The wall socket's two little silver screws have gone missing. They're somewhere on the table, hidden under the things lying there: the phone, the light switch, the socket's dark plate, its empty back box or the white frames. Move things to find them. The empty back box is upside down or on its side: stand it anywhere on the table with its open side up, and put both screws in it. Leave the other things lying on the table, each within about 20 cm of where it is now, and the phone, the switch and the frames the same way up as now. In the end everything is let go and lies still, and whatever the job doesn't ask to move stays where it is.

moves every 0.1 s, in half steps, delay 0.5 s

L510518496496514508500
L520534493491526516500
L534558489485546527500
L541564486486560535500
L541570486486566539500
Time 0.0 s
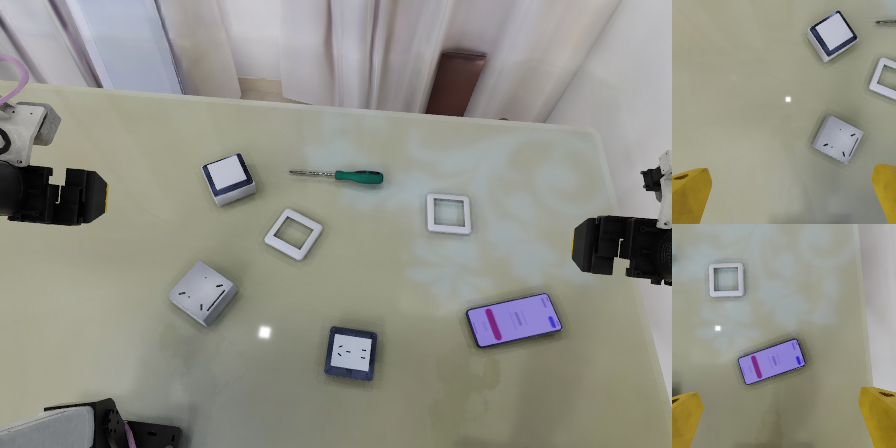C561 R591623309507587549599497490094 L416625327506588547600498490094

L539570486486570541500
L538566488488570541500
L536566488488572541500
L536570490488572541500
L534572493488572541500
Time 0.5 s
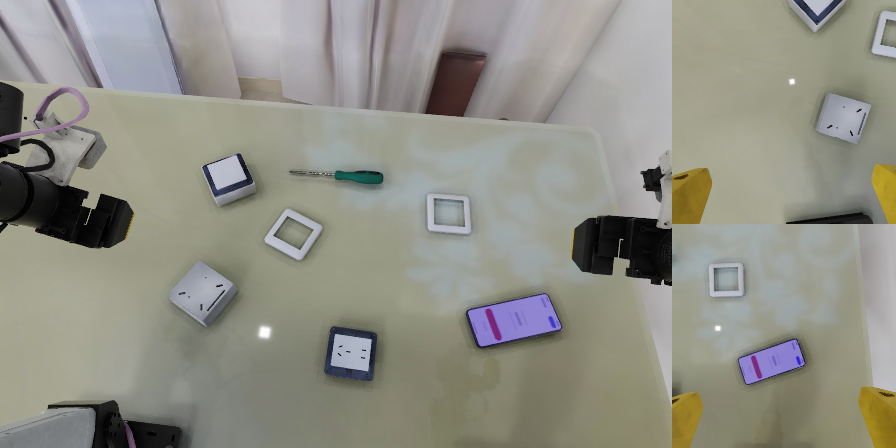C561 R591623309507587549599497490094 L421636325506593536595506468094

L534574495486572541500
L534572495486572541500
L536570494486574541500
L536570492486574541500
L534570493488574541500
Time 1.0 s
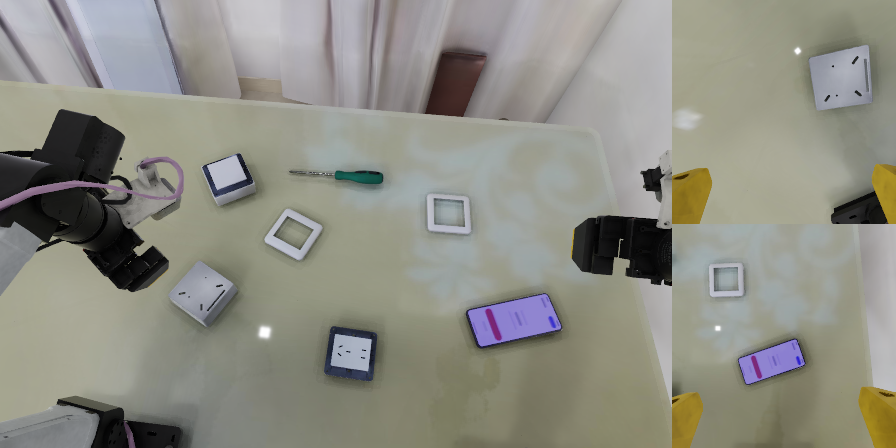C561 R591623309507587549599497490094 L431652320496597523563520425094

L532570493488572541500
L532570493486572541500
L532568495486572541500
L532568493486572543500
L532568491486574543500
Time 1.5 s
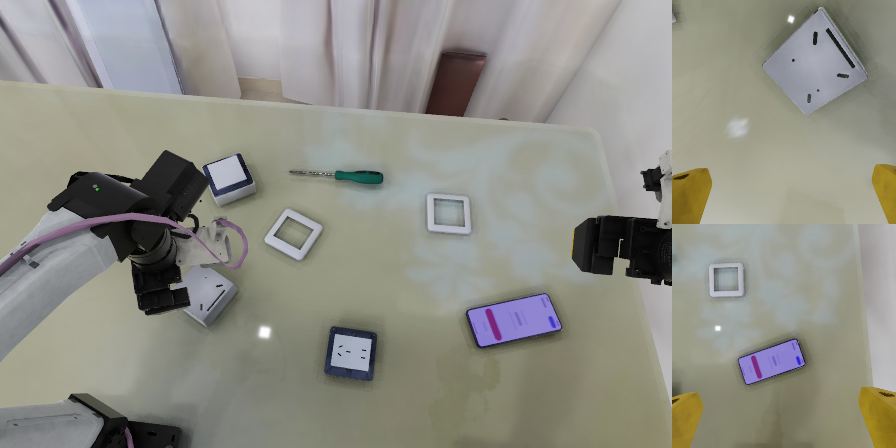C561 R591623309507587549599497490094 L439666318483597517521521404094

L526558493488564539500
L520548495489554532500
L506526500493534522500
L498510498497520514500
L492502496496510510500
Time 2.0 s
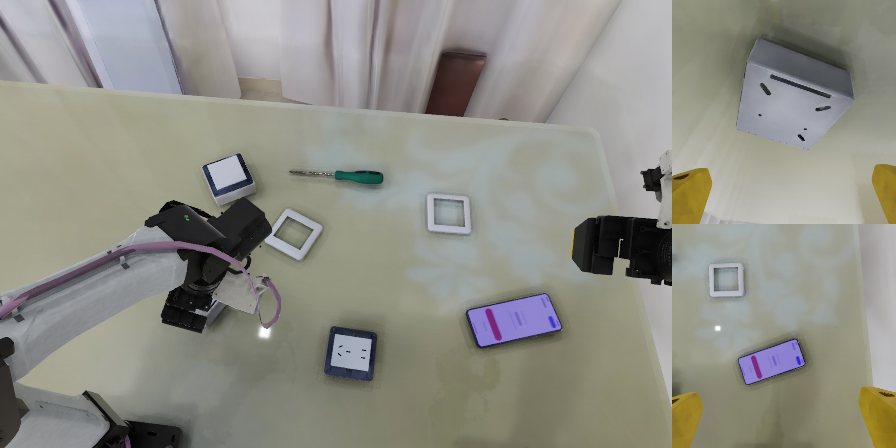C561 R591623309507587549599497490094 L447680316469593520472511405094

L490502494496508510500
L490502492496506508500
L490502490496504508500
L490502490494504508500
L492500492496502506500
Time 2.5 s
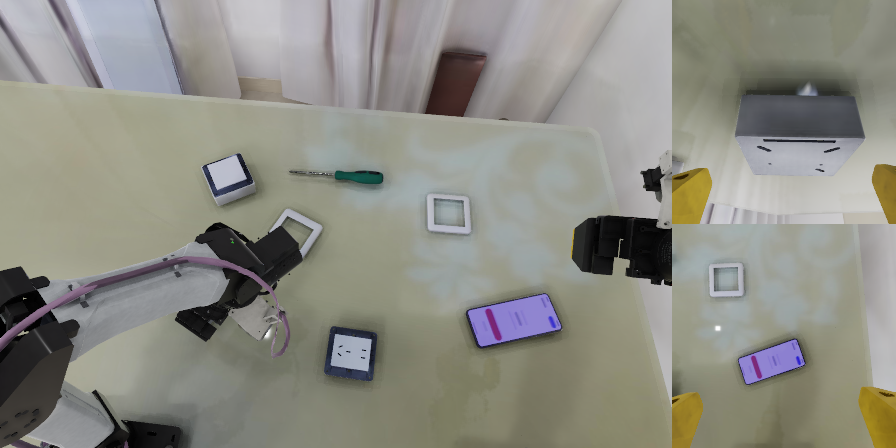C561 R591623309507587549599497490094 L452688316463589525447502415094

L492500492496500504500
L494500494
L496500496
hold
hold
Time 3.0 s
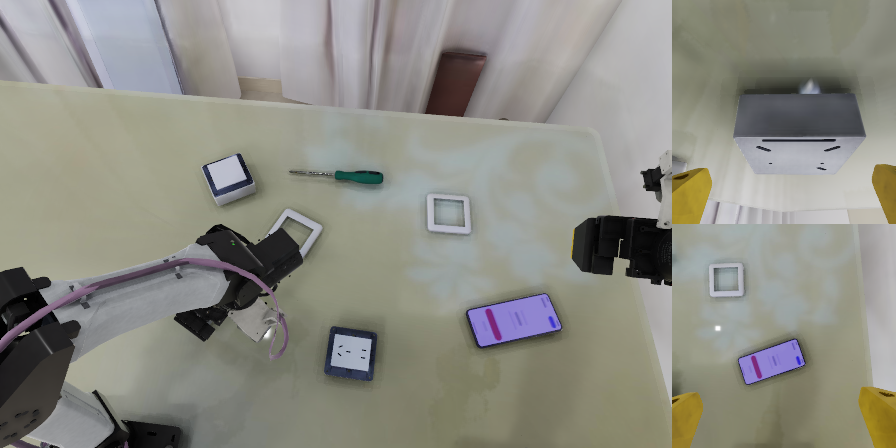C561 R591623309507587549599497490094 L451688316462589526445501416094

hold
hold
hold
L494514504
L488528509500502500500
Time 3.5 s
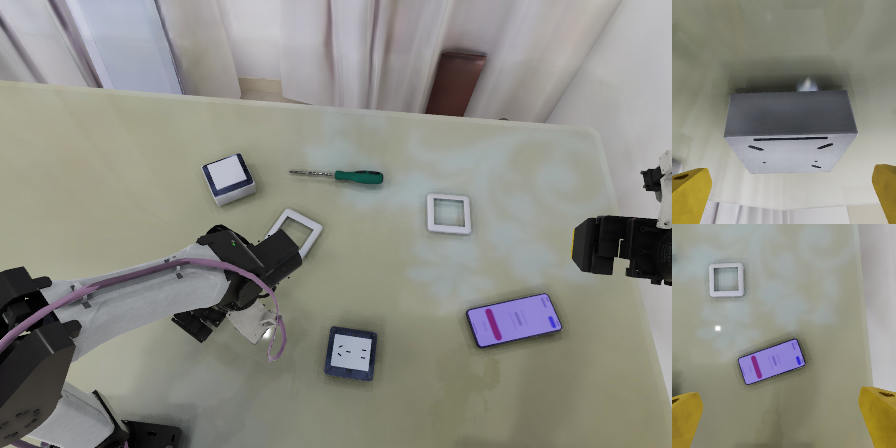C561 R591623309507587549599497490094 L450688315460588525445499416094

L485536513
L487536519
L493532524506500496500
L495534522504500494500
L491542516
L488548509496500494500
L488544499490500496500
L487540487486500499500
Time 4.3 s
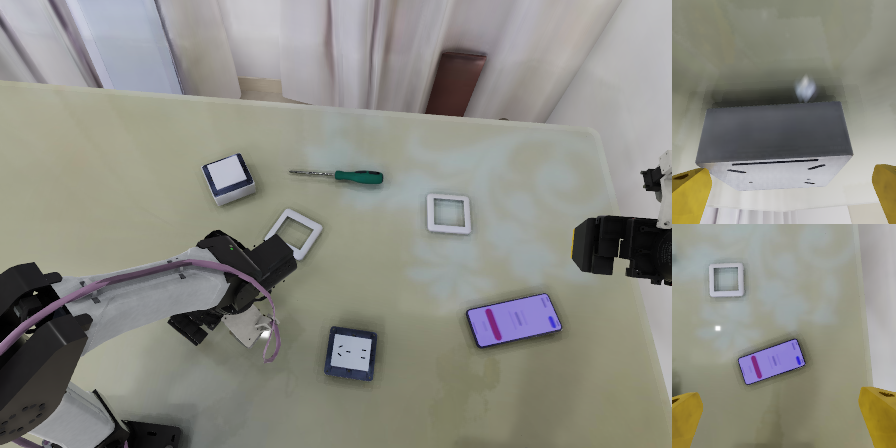C561 R591623309507587549599497490094 L447692316459587526444498417094

L487536477482500501500
L491524478484500499500
L500508494494500496500
hold
hold
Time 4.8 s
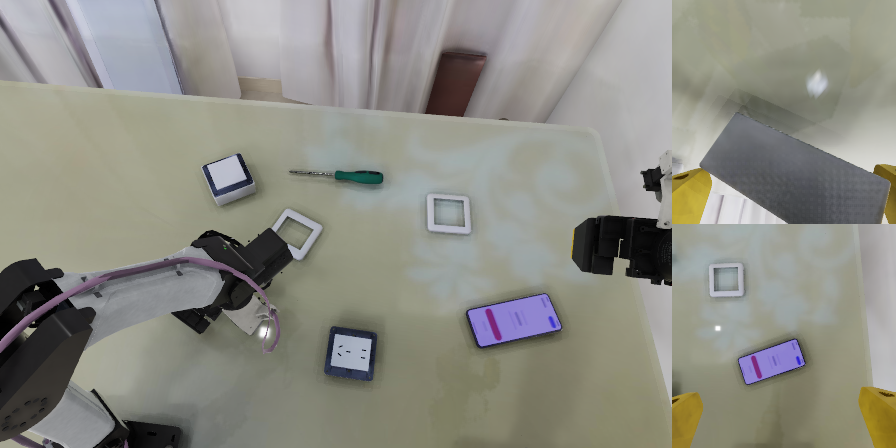C561 R591623309507587549599497490094 L447694321460586532444505417094

hold
hold
hold
L502498502502500498483
L502498502502500498483
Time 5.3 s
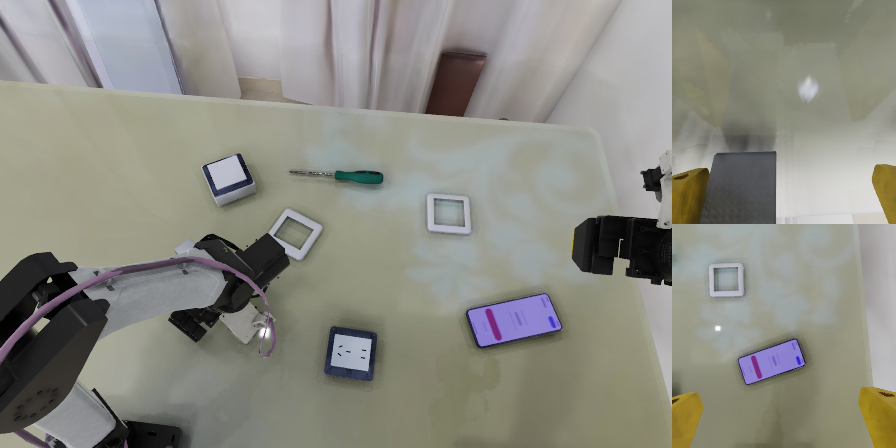C561 R591623309507587549599497490094 L446698318460588525444498417094

L502498502502500500491
hold
hold
hold
L502476500498500496500
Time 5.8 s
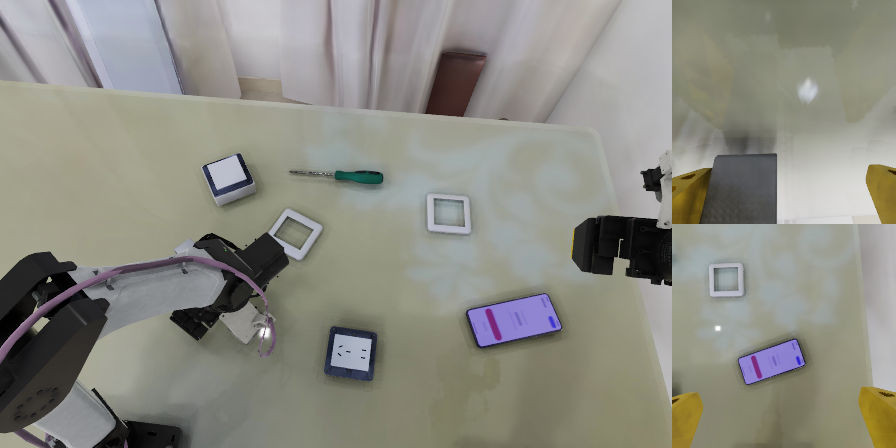C561 R591623309507587549599497490094 L446699318460589525444498417078

L504454500496500490500
L520442491483500473500
L533436485472500457500
L549446472460502446500
L556456458451504438500
L566466447447506434500
L574468443445508430500
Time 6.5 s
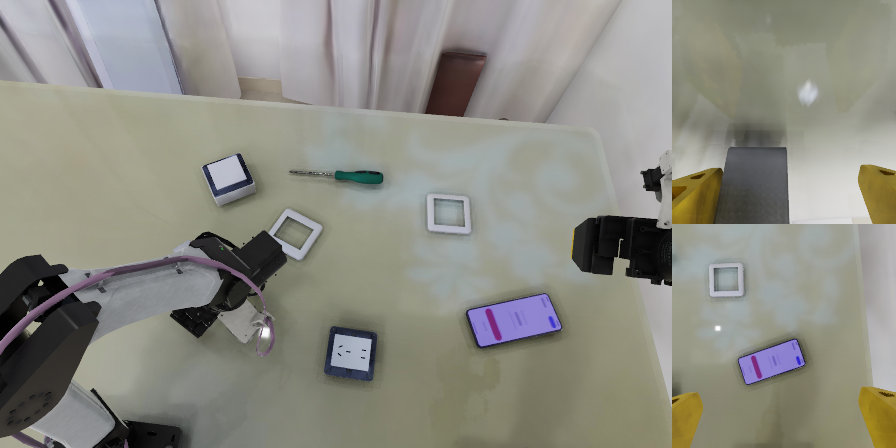C561 R591623309507587549599497490094 L446695318465591523445499417078

L582466442447508426500
L586464446449506424500
L586466448449506422500
L586470450449504422500
L584476452447504422500
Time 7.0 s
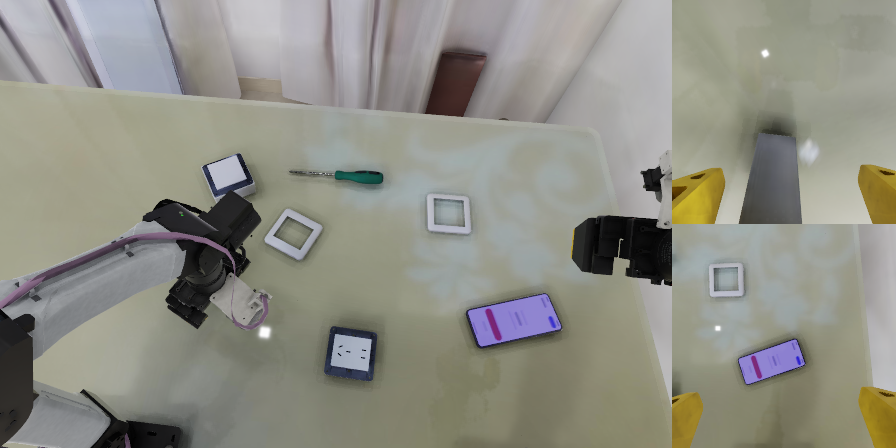C561 R591623309507587549599497490094 L454687314498600500446499416078

L580482454446504420500
L572488457446504420500
L566492459448502420500
L557498469459500434500
L547502480472498445500
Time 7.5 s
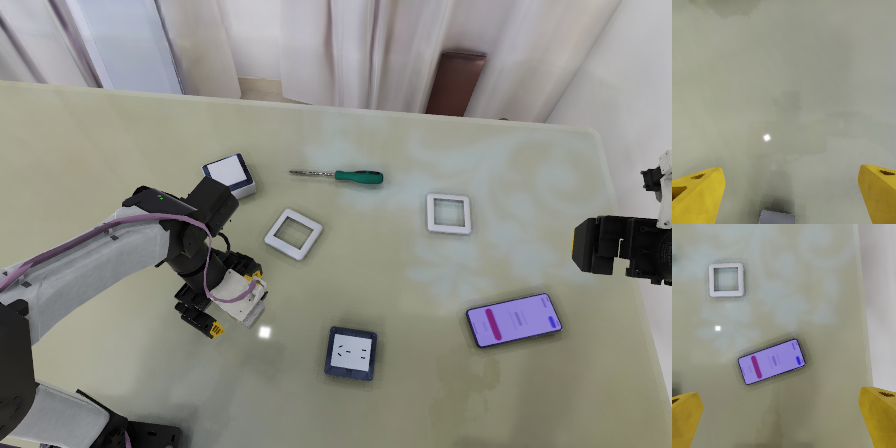C561 R591623309507587549599497490094 L464684307535590475445498416078

L534504491484498461500
L522510497491498472500
L516506499493498480500
L512502499493498486500
L508498500494496490500
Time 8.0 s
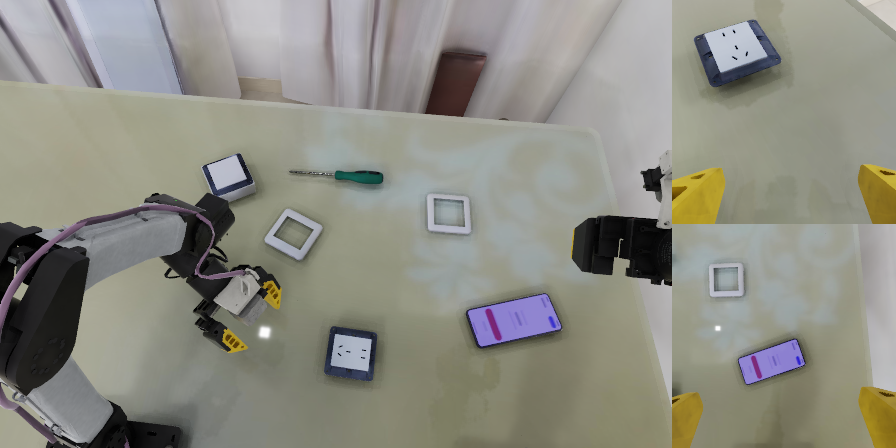C561 R591623309507587549599497490094 L474686300564560452443494418078

L508496498492496492500
L506496496492498492500
L506496496490498492500
L504496496492498494500
L502496498494498496500
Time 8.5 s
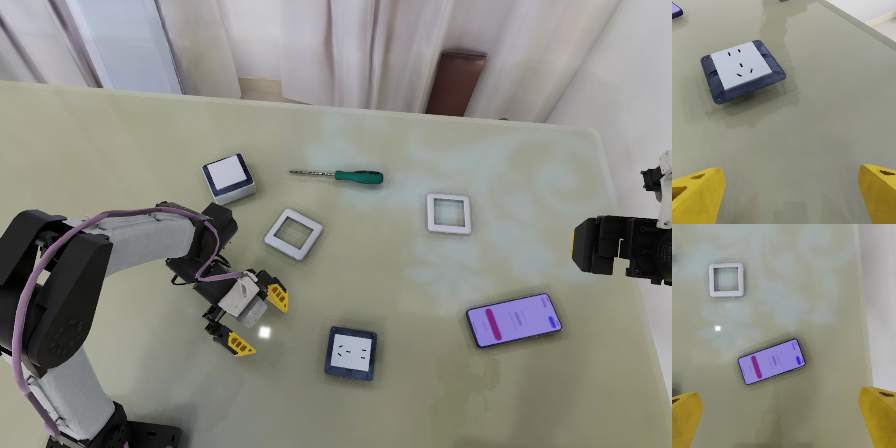C561 R591623309507587549599497490094 L477688300570551450443499418078

L502494498
L500496498
hold
hold
hold
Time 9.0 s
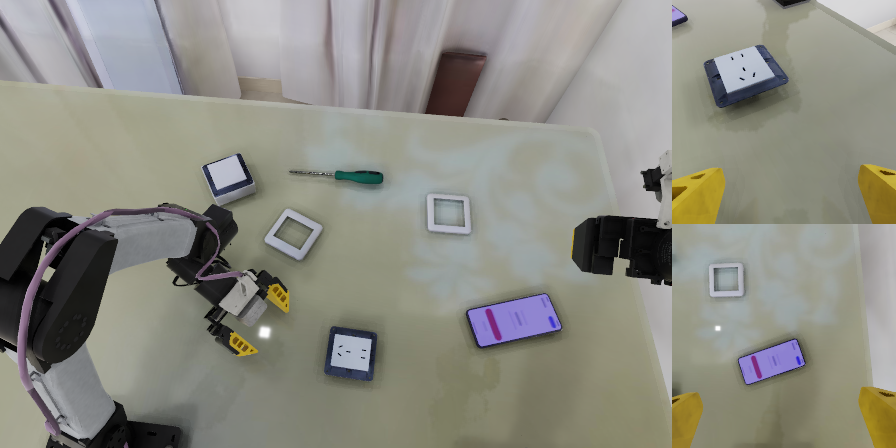C561 R591623309507587549599497490094 L478688300572548450443499418078

hold
hold
L500476500
L500452500
L484424507502484502500
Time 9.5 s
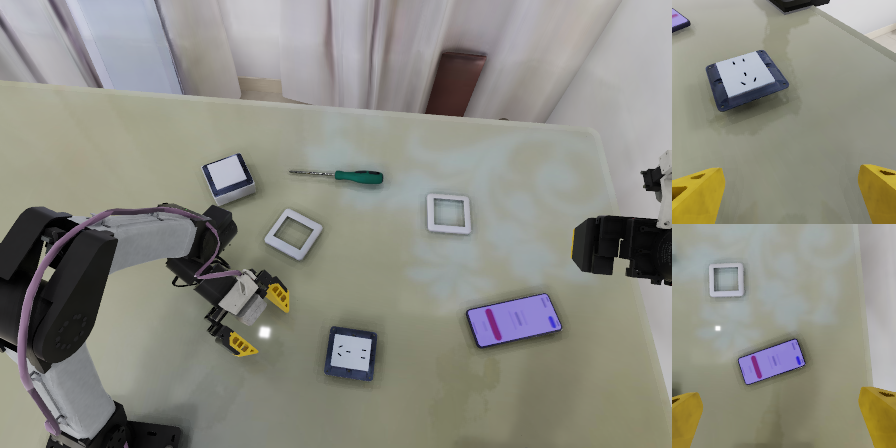C561 R591623309507587549599497490094 L478687299573547450444498417078

L469402515506470504500
L445406518506448508506
L431428515499434512506
L425456515495426512507
L425470529497424512500
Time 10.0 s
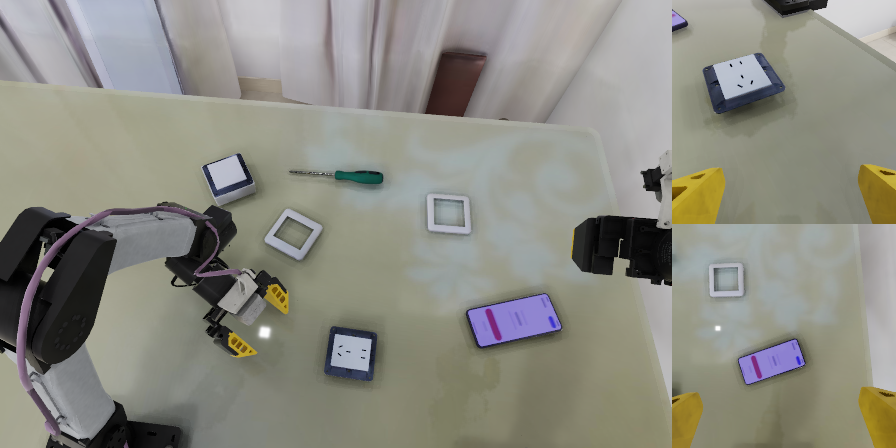C561 R591623309507587549599497490094 L477685299573546449444496417078

L426484543498424510505
L424492553500422508500
L421504560500422504500
L419510564502420502500
L419514570504422500505
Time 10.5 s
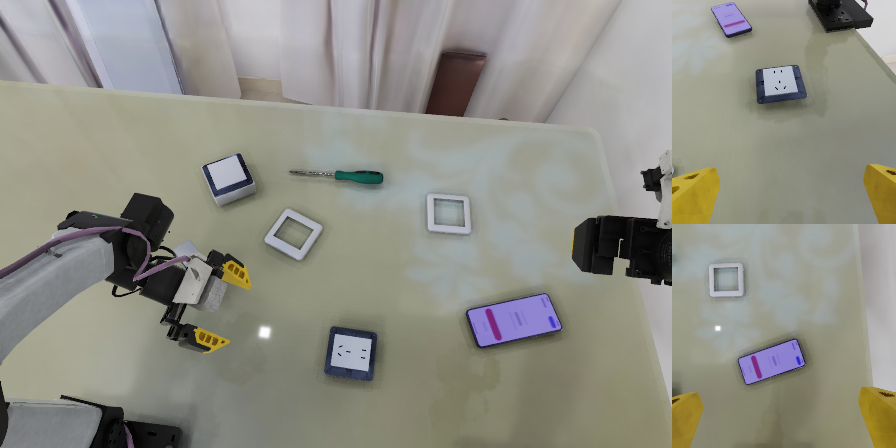C561 R591623309507587549599497490094 L465669301585550480477499403086

L417516576506422500505
L427532575510430502500
L435548573512440501500
L453554562514456503500
L461548560516466505500
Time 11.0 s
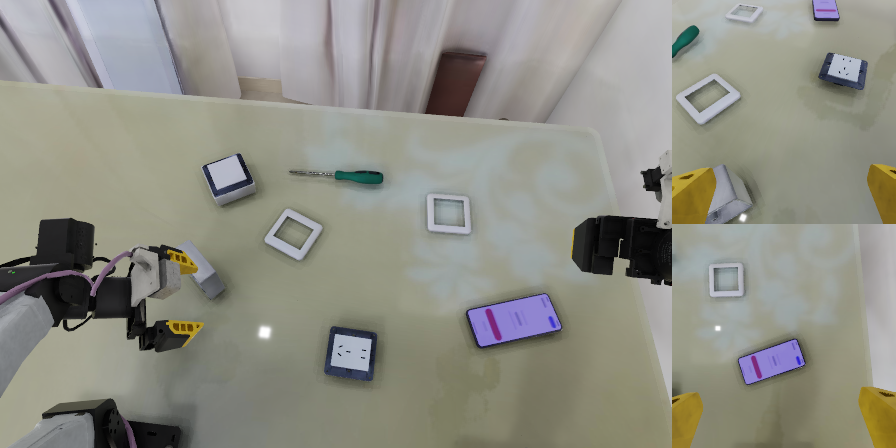C561 R591623309507587549599497490094 L450668308584550522528495404090

L470520553520478507500
L476496547522484509500
L478480543523490511500
L482482535520492509500
L485486529516492509500
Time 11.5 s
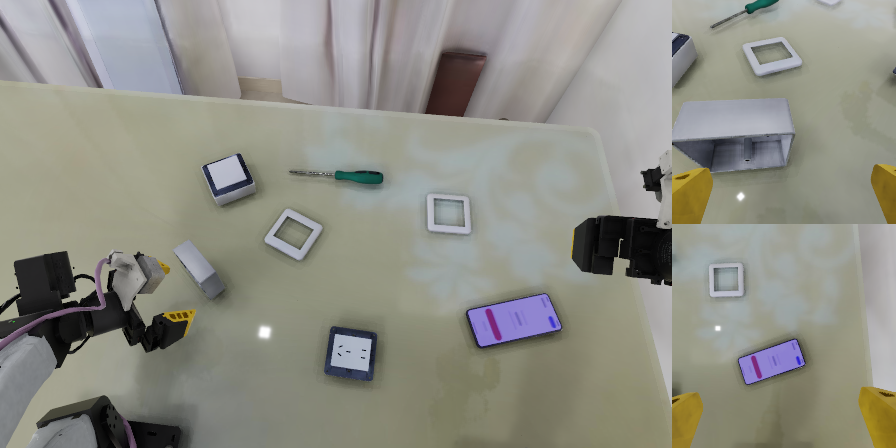C561 R591623309507587549599497490094 L440680314572550548560489421093

L485488527514492509500
L489490523512494507500
L493492514510496506500
L496494508508498504500
L500496504
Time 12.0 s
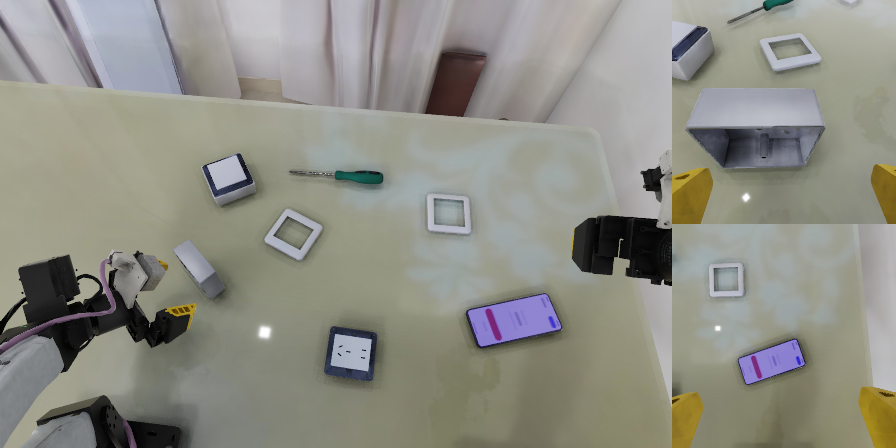C561 R591623309507587549599497490094 L438682318569548554565492424093

hold
hold
hold
hold
hold
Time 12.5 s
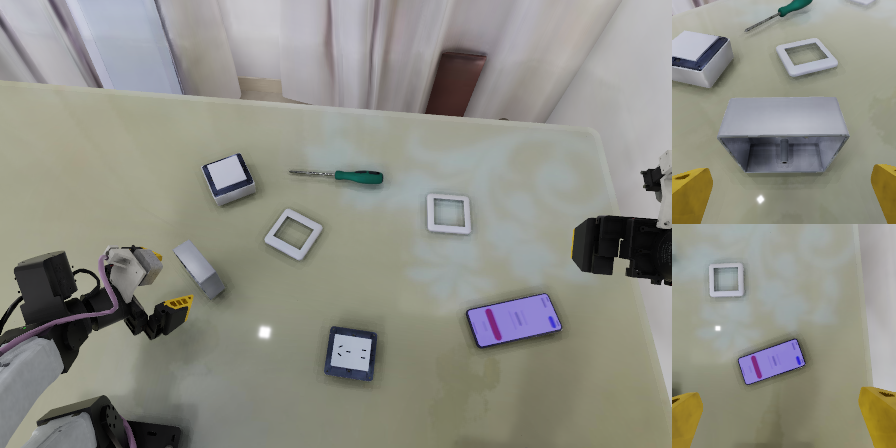C561 R591623309507587549599497490094 L437681321566548558567498426093

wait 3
L504508504
L511516512498502500500
L513520517
L511520524500502500500
L505508522
L501500516506500502500
L498494510506500502500
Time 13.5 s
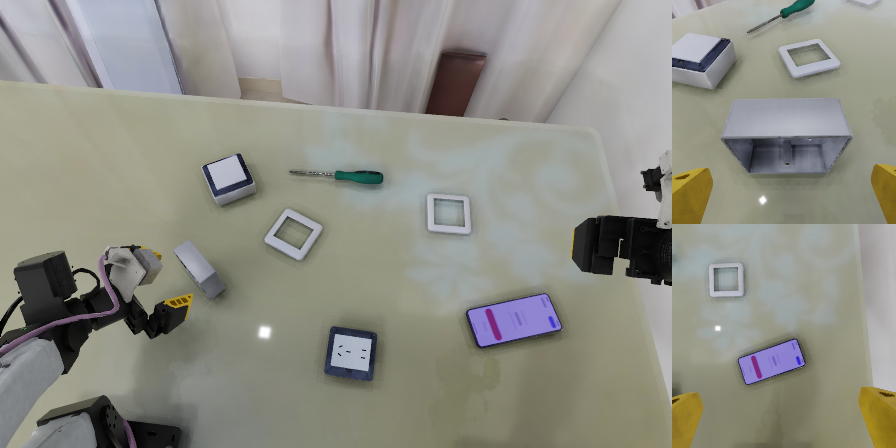C561 R591623309507587549599497490094 L437681321566548558567498426093

L498496508
L498498506
L500498504
hold
hold
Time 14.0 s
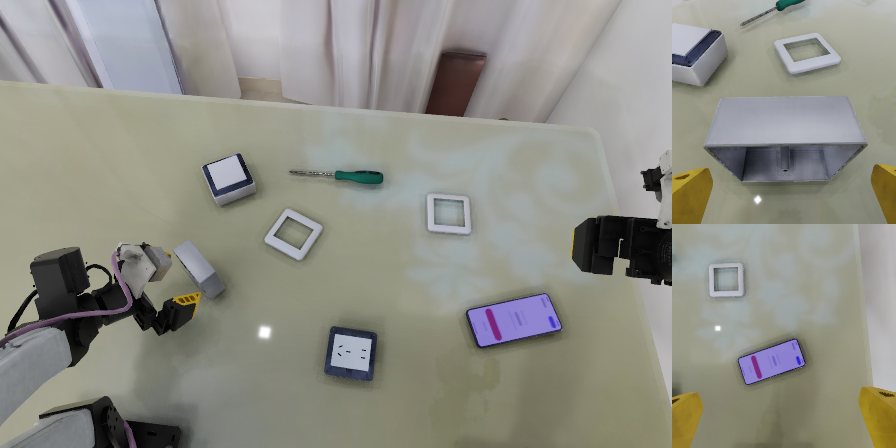C561 R591623309507587549599497490094 L439685323567548557566496425093

hold
hold
L506506508
L513510513
L519514519
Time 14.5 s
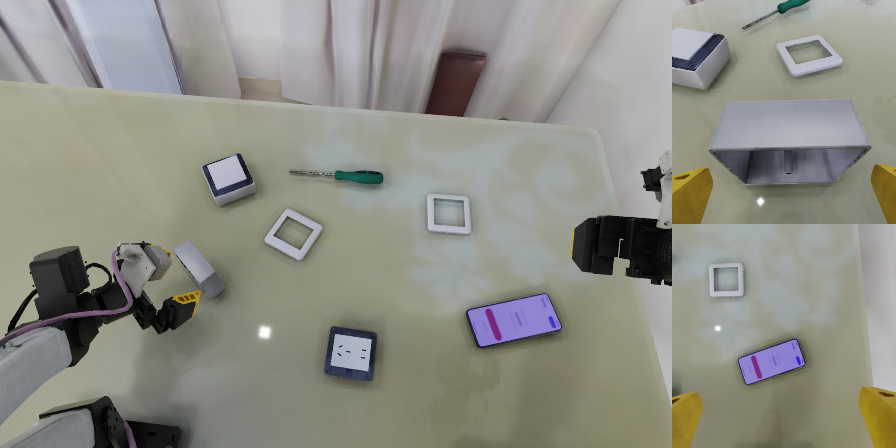C561 R591623309507587549599497490094 L439684324567548557566498425093

L517512521
L517510523
L515508525504494500500
L509504520504494500500
L501498514504494500500
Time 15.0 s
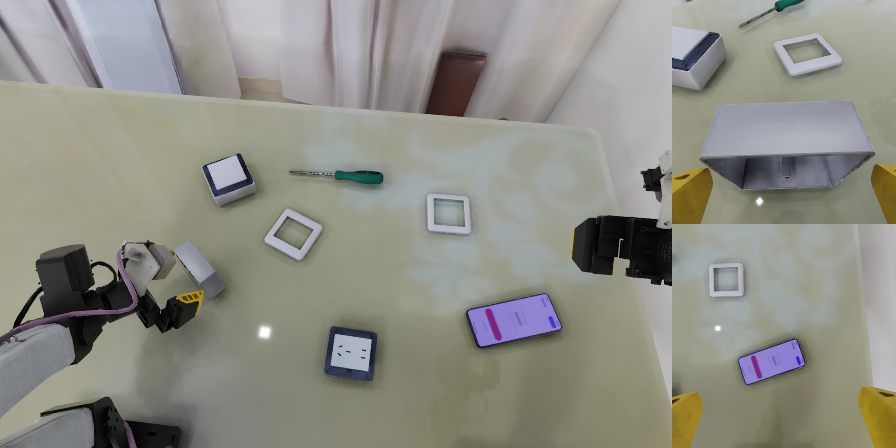C561 R591623309507587549599497490094 L440686324567548556565497424093

L496496508504494500500
L496498504
hold
hold
hold
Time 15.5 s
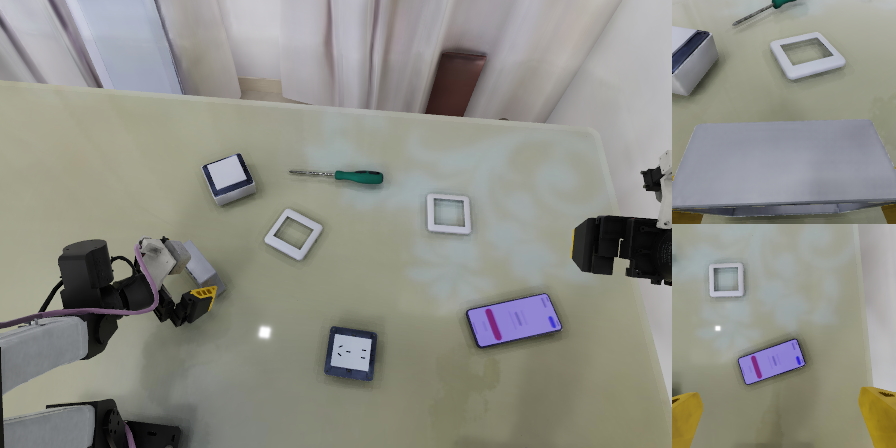C561 R591623309507587549599497490094 L444688328567549556565497424093

L500500500500500500484
L500500500500500500484
L500500500500500500491
L500500500500500500492
L500500500500500500492
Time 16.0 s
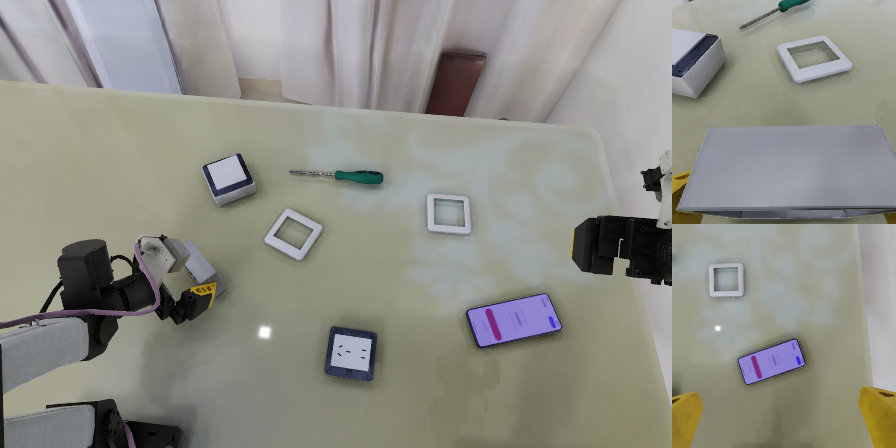C561 R591623309507587549599497490094 L444688328566548558567498425093

L500500500500500500492
L502478500496496504490
L504458498492492508490
L514454491477480521490
L520460491463468532490
L523488481446456538490
L513514471434444543490
L502530464428434545490
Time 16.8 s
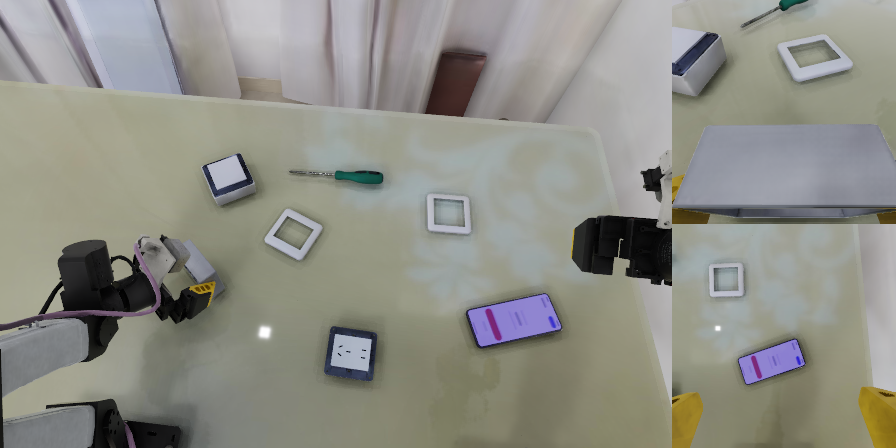C561 R591623309507587549599497490094 L444687328565549558567498426086

L496530462428432547490
L494528462430430545490
L496524458430432543490
L498522454430434537490
L502522450429436533490
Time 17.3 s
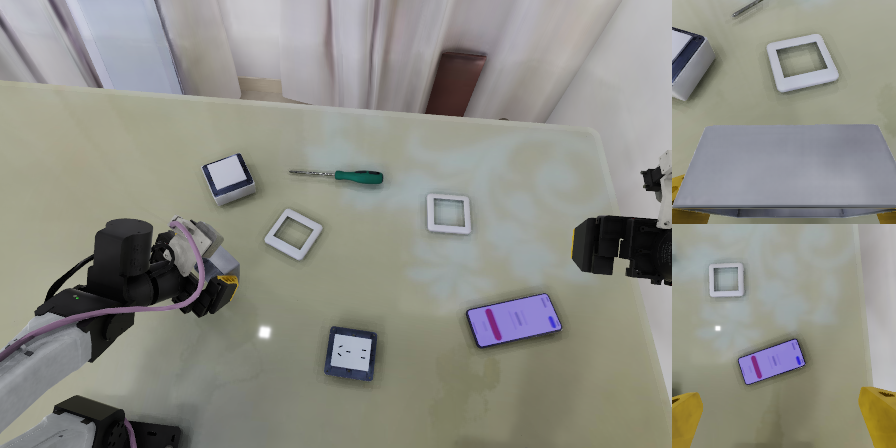C561 R591623309507587549599497490094 L455679326548570553575498434086

L502522446427438527490
L505520440425442525490
L507522436423444517490
L513522433421446513490
L513524429418448508490
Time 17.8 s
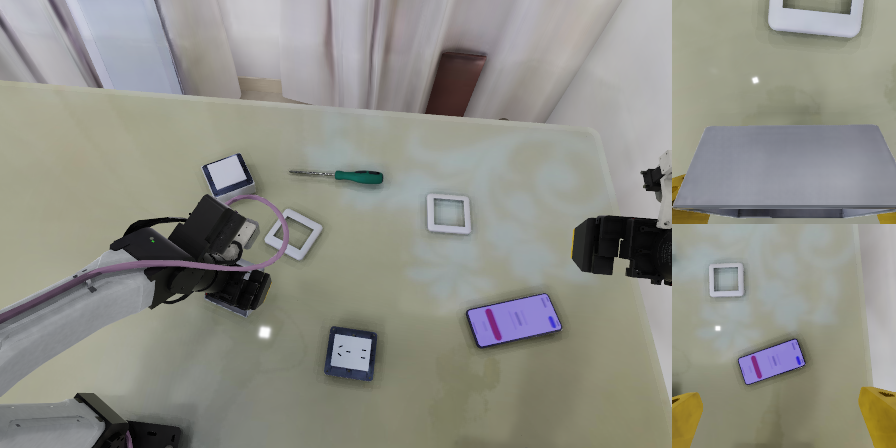C561 R591623309507587549599497490094 L462683321515595526593495464086

L515522431418450504490
L505520442432456501490
L502516452444464502490
L498512462460478502490
L499514472472486503490
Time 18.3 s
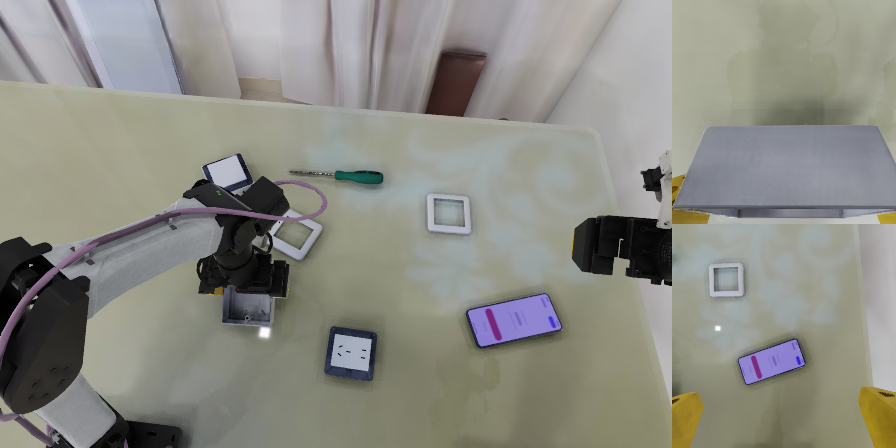C561 R591623309507587549599497490094 L468690316503599488600496498086

L495510478482492503490
L493506484486494505490
L491506486488496505490
L491506486488498505490
L489506488490498504490
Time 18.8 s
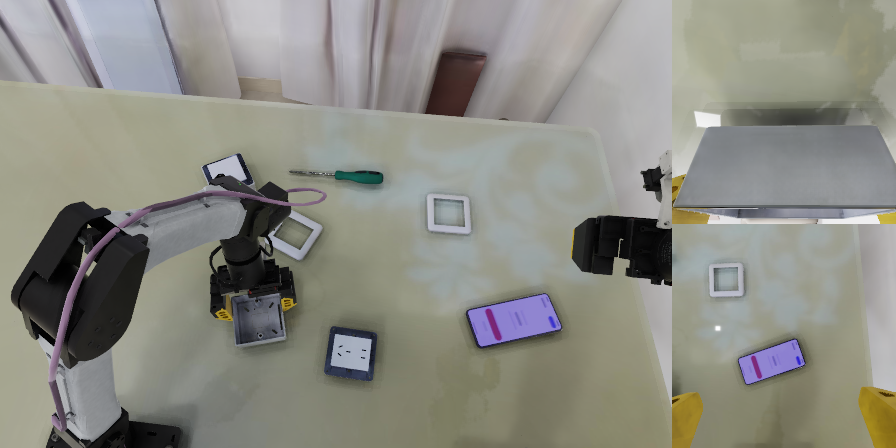C561 R591623309507587549599497490094 L471697310510591460598498520086

L489504488490498504490
L490504490490498504490
L490504490492500504490
L492502494496500504490
L494500498
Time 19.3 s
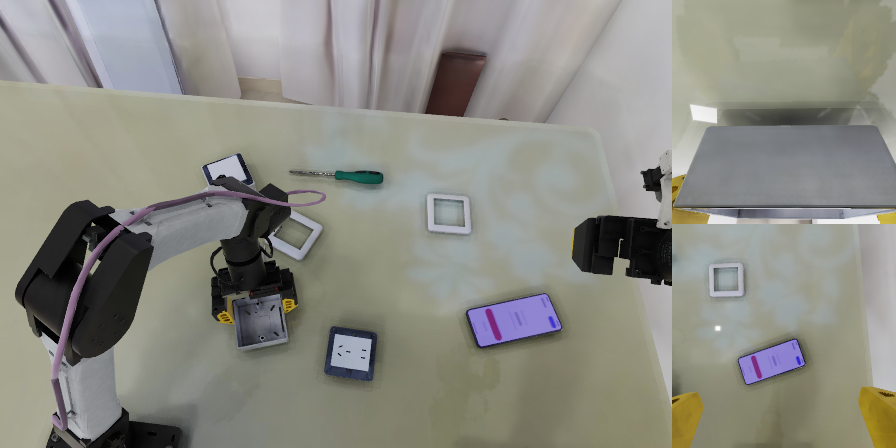C561 R591623309507587549599497490094 L471697309511590457598498522086

L494500498
L494500498
L496498498
L496498498
L496498498
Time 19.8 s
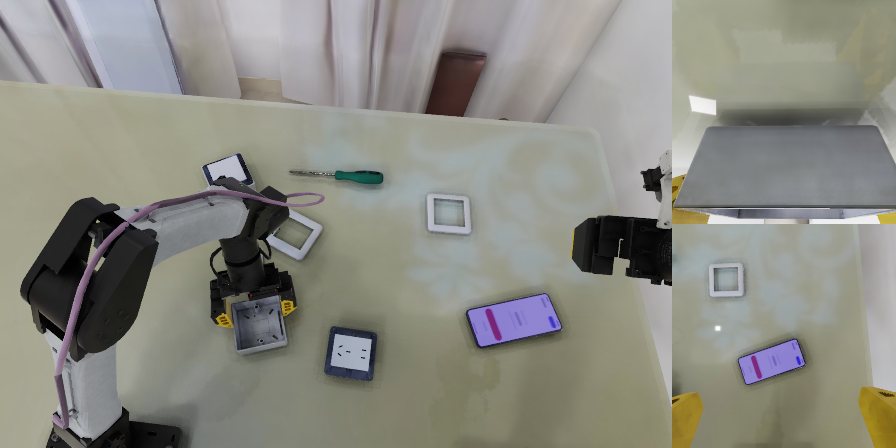C561 R591623309507587549599497490094 L470698308511588454597500523086

L496498498
L496498498
L498498498
hold
hold
hold
L500498498498500500514
L500498498500500500509
L500498498500500500508
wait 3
L500480506
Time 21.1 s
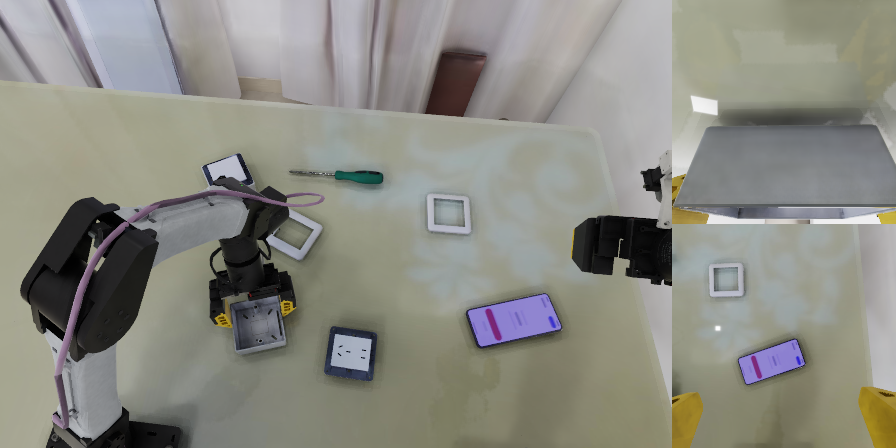C561 R591623309507587549599497490094 L470698308510588454597501523090

L497464516
L497446528
L498432538
L494432536
L491438526
L502454508502518498500
L518470493506532494500
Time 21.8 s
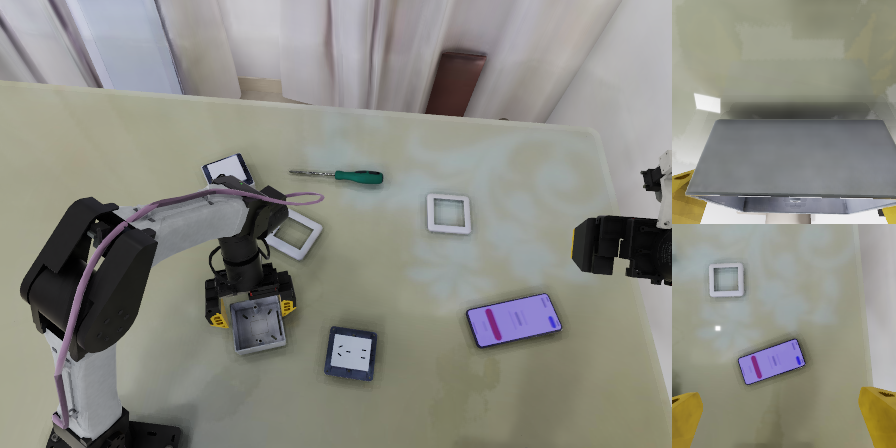C561 R591623309507587549599497490094 L469696308509588453597503523094

L535480480513552487500
L551482476519568483500
L561480477523576479500
L563478485527578477500
L564478489529578475500
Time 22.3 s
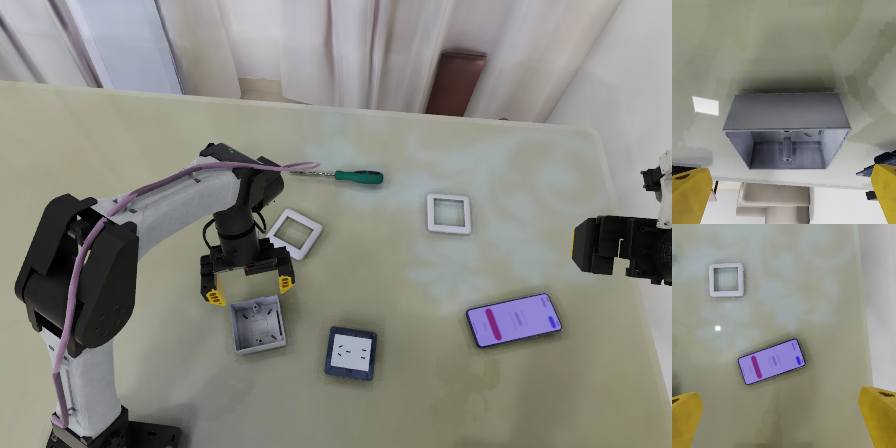C561 R591623309507587549599497490094 L469686314509589455598500520094

L564480491529580473500
L568482493529582471500
L572482497529582469500
L576484499529582469500
L578488497529582469500
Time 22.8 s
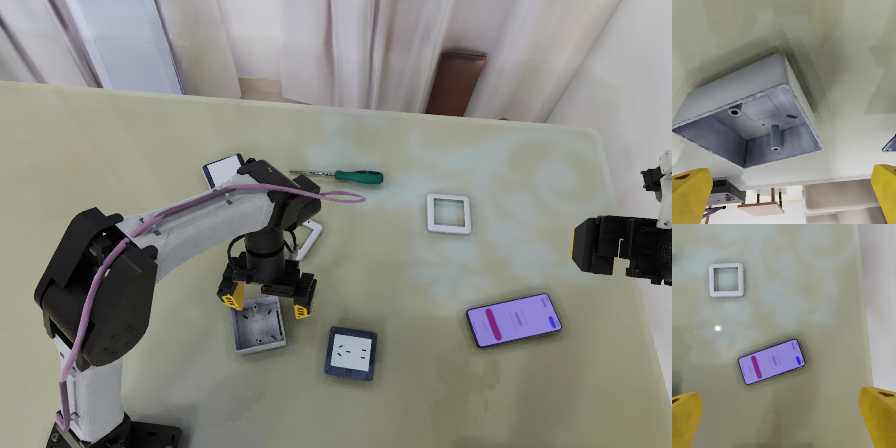C561 R591623309507587549599497490094 L477685307498591459598493480094

L580492497529584469500
L582496494527584471500
L584500496527584471500
L588504496525584471500
L588512494525584473500
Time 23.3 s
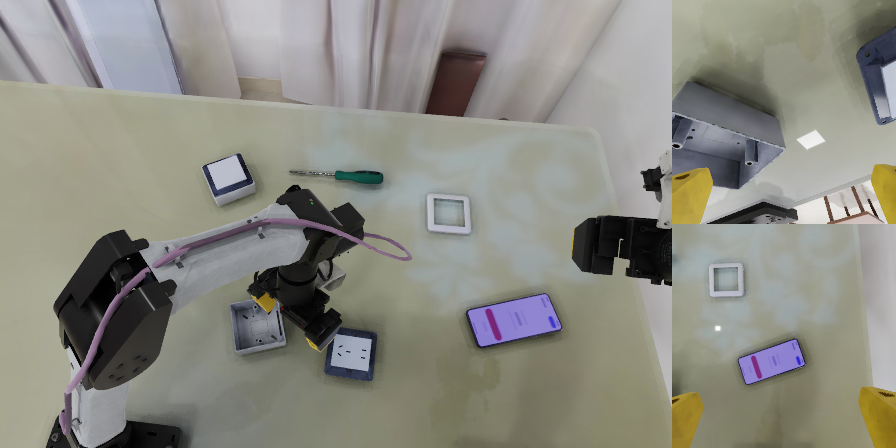C561 R591623309507587549599497490094 L487685300490595471574487434094

L590516494523584475500
L582516496521574477500
L576512501519564479500
L560504507515544481500
L549498512511526483500
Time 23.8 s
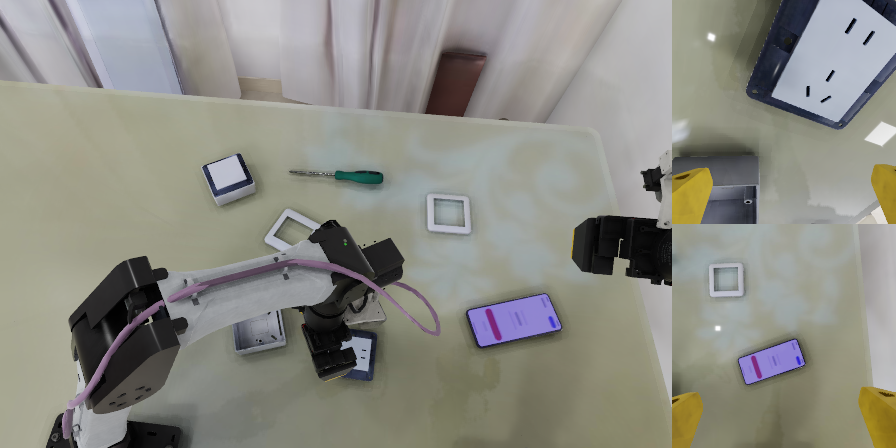C561 R591623310507587549599497490094 L498686295491598485531489405094

L541494514509514486500
L537494512507508486500
L536494510505506486500
L534494511505504486500
L530494509506504490500
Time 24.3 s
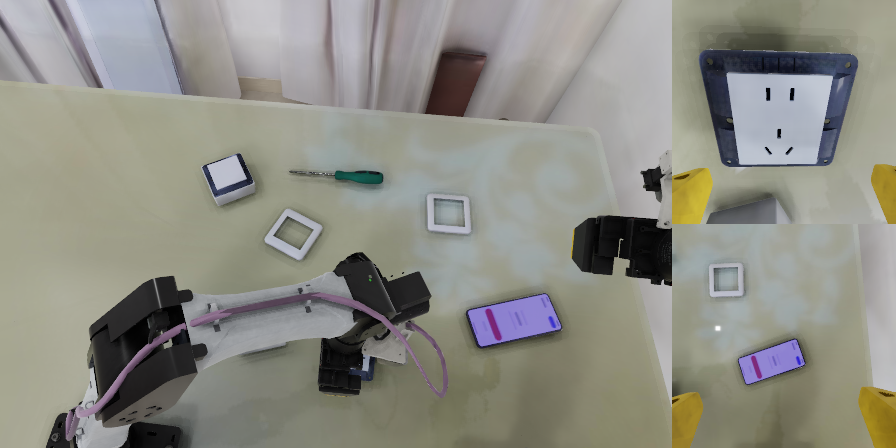C561 R591623310507587549599497490094 L506690292493600496490495401094

L522496505504502492500
L512500499
hold
hold
L496502498
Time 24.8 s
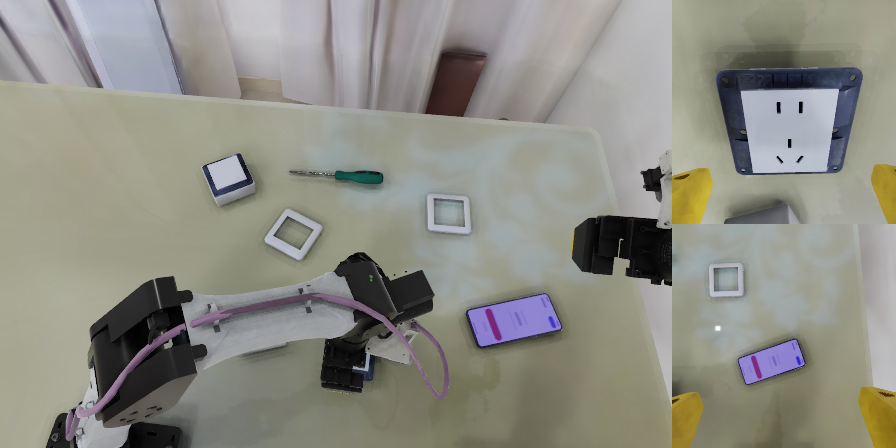C561 R591623310507587549599497490094 L509689293497600499487498401094

L494502498
L494502498
L494502498
L496502498
L494502498
